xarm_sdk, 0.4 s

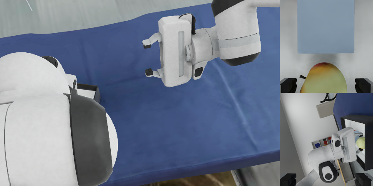R 570 -55 225, -1 100 0, -30 0 -95, 77. L 547 200 42, 0 0 -100, 90 -43 0, 78. Camera 57 123 939, 50 -15 -85, -29 -96 0
right.set_servo_cartesian([570.0, -54.8, 224.8, -89.7, 17.5, 0.6])
right.set_gripper_position(838)
left.set_servo_cartesian([547.0, 199.7, 42.3, 179.9, -0.3, 64.5])
left.set_gripper_position(850)

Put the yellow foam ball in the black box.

right.set_servo_cartesian([570.2, -54.9, 224.9, -89.7, 17.5, 0.5])
right.set_gripper_position(850)
left.set_servo_cartesian([544.8, 200.0, 123.6, 180.0, 0.2, 64.4])
left.set_gripper_position(849)
